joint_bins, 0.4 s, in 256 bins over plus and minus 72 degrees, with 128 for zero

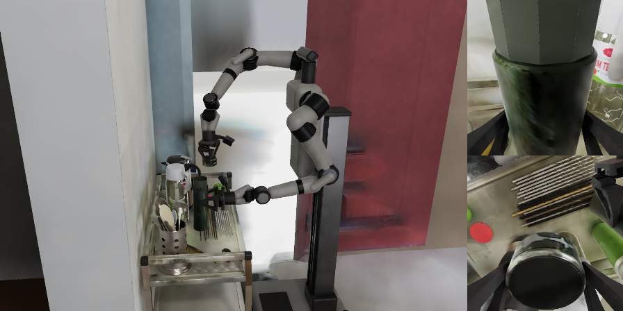R joints -98 9 -107 -75 10 -18 -52, 410 23 294, -3 -1 -100, 36 93 -2, 64. L joints 38 11 -1 -119 -1 -7 -8, 450 161 168, 99 -14 -7, -14 -99 0, 64. Camera 511 1793 957, -11 -93 -34, -99 11 0

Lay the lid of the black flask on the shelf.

126 141 123 112 133 147 133 66 122 128 132 133 133 128 132 65
